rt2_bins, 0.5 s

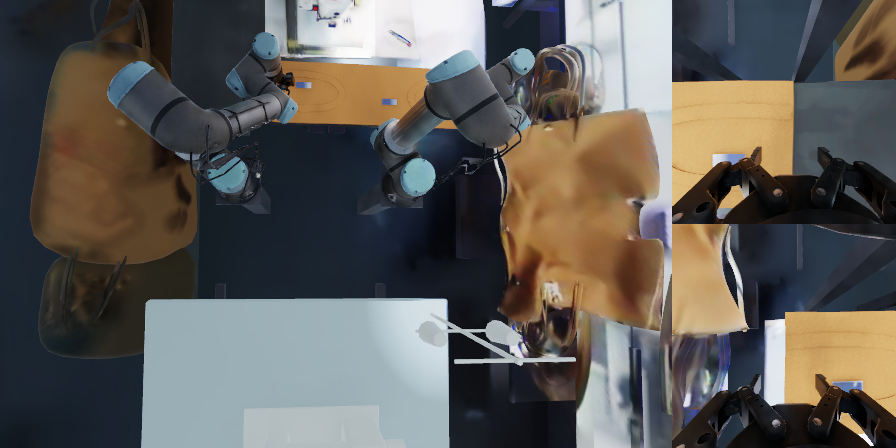R 346 -601 93, 0 0 -100, 2 100 0, 87. L 357 179 93, 0 0 -100, 2 100 0, 88. Camera -221 70 1548, 5 -8 -100, 1 -100 8

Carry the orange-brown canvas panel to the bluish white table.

0 130 130 125 128 128 129 138 125 129 124 129 128 130 138
